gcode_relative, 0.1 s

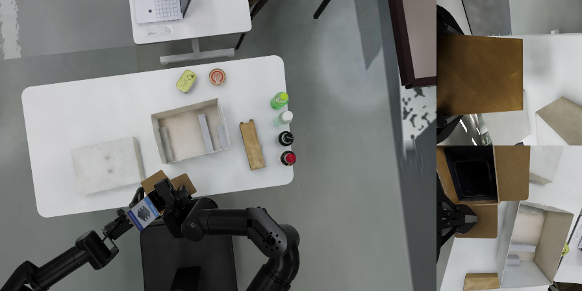R 383 -100 206, 41 -5 -91, 29 -94 19, 0. L 369 -1 146, 48 -76 -43, 88 38 30, 104. Camera 470 -233 1366, 6 -2 -100, -11 -99 1

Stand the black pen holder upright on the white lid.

T1 G91 G1 X-4.3 Y7.5 Z3.5 A2.8 B-0.4 C1.2 S0.0
T2 G91 G1 X0.0 Y0.0 Z0.0 A0.0 B0.0 C0.0 S63.2
